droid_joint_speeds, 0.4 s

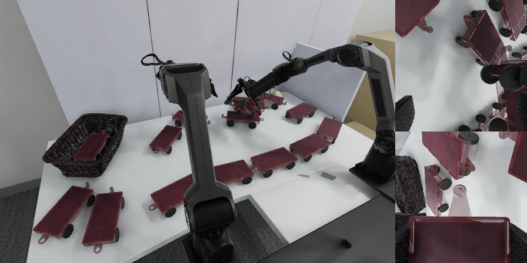R joints 13 123 -85 70 50 -10, 444 -35 131, 20 81 -56, -30 -49 -82, 74. L joints -8 123 -98 -48 66 4, 445 93 158, 7 -70 -71, 15 -70 70, 94. Camera -229 435 569, 74 -33 -58, -41 -91 0

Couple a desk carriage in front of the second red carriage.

[0.15, -0.07, 0.01, -0.36, -0.01, -0.30, 0.38, 0.03, -0.02, -0.03, 0.49, -0.01, 0.34, 0.06]
